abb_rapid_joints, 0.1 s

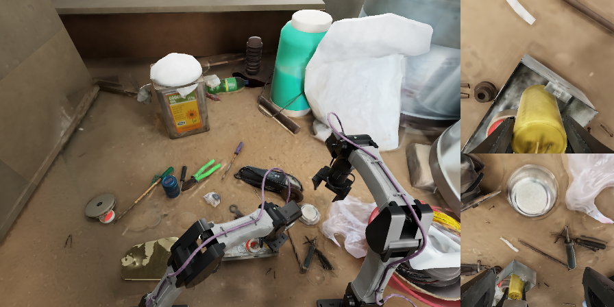R joints 2 110 107 -91 -5 48, 340 -282 201, -8 8 -99, -71 -70 0, 65. L joints -61 125 98 -55 -1 -9, 226 -81 73, 9 -11 -99, -79 -62 0, 35. Camera -61 72 916, 64 -2 -77, -3 -100 -1
T_ROB_R: MoveAbsJ [2.5,110.3,106.7,-91.0,-4.8,47.6], vmax, fine, tool0;
T_ROB_R: g_MoveTo 65.3;
T_ROB_L: MoveAbsJ [-60.7,124.8,98.4,-55.5,-1.3,-8.5], vmax, fine, tool0;
T_ROB_L: g_MoveTo 35.1;

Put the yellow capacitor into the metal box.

T_ROB_R: g_MoveTo 64.5;
T_ROB_L: MoveAbsJ [-60.6,127.1,98.0,-54.9,-0.8,-8.5], vmax, fine, tool0;
T_ROB_L: g_MoveTo 29.2;
